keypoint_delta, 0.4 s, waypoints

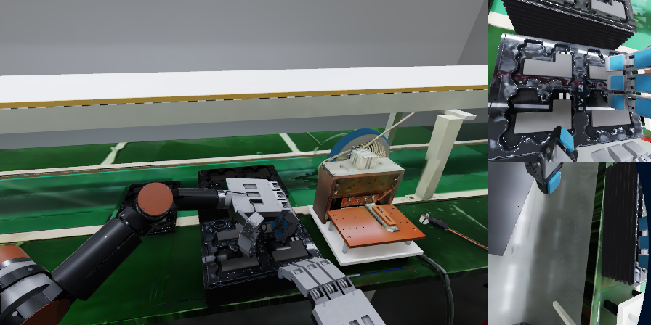R 127 552 238, -13 98 18, -26 14 -96, 141, tips -102 -33 150, -163 -200 128, -135 -219 125, -105 -236 123. L 38 475 420, -21 97 14, 67 4 74, 77, tips -103 55 141, -120 149 144, -91 163 142, -60 173 138. Base. Camera 611, 0 50 87, 100 0 0

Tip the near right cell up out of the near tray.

R500504498501500504499501496t500500500i500500500m500500500r500500500 L500507500498501497503501504t501499500i500499500m500500500r500499500 B500500500
